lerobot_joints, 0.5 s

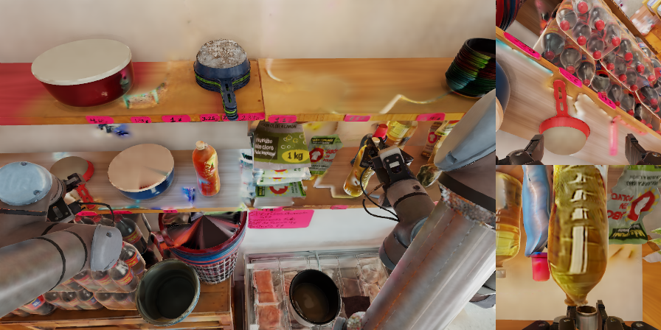R joints 53 -60 139 -254 -53 -2, 582 -376 243, 100 0 -6, 0 100 0, 24. L joints 84 -88 137 -169 -62 -38, 498 507 150, 49 42 -76, -64 77 0, 87. Camera 49 7 744, 67 -3 -74, -4 -100 1
{"right_j1.pos": 53.3, "right_j2.pos": -60.4, "right_j3.pos": 138.9, "right_j4.pos": -254.1, "right_j5.pos": -53.1, "right_j6.pos": -1.8, "right_grip.pos": 27, "left_j1.pos": 83.6, "left_j2.pos": -88.3, "left_j3.pos": 137.5, "left_j4.pos": -168.6, "left_j5.pos": -62.4, "left_j6.pos": -38.4, "left_grip.pos": 100}

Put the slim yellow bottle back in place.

{"right_j1.pos": 43.4, "right_j2.pos": -57.1, "right_j3.pos": 137.7, "right_j4.pos": -255.6, "right_j5.pos": -43.2, "right_j6.pos": -2.9, "right_grip.pos": 63, "left_j1.pos": 83.6, "left_j2.pos": -88.3, "left_j3.pos": 137.5, "left_j4.pos": -168.6, "left_j5.pos": -62.4, "left_j6.pos": -38.4, "left_grip.pos": 100}
